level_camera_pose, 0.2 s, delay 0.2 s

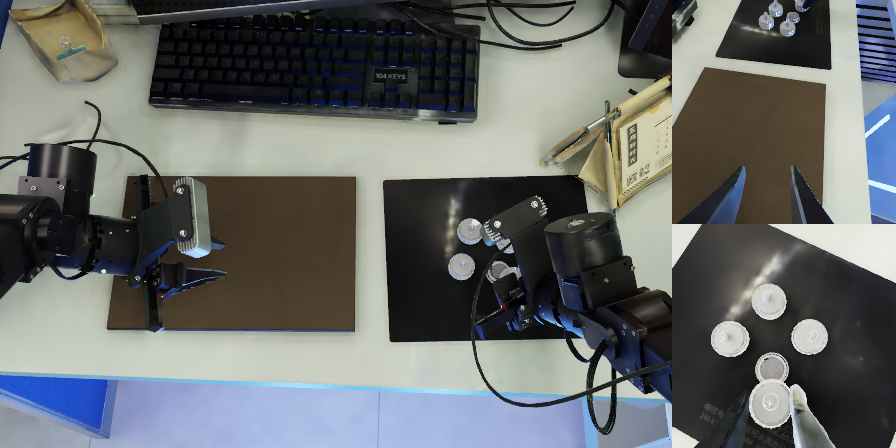R 182 820 272, -25 84 48, 88 0 47, 29. L -159 768 281, 78 62 11, 16 -2 -99, 32. Camera 861, -3 92 39, 100 3 0
R546705318475584548588500547029 L460692320578562511516498401032

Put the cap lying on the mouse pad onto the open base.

R546705317474585546587500549019
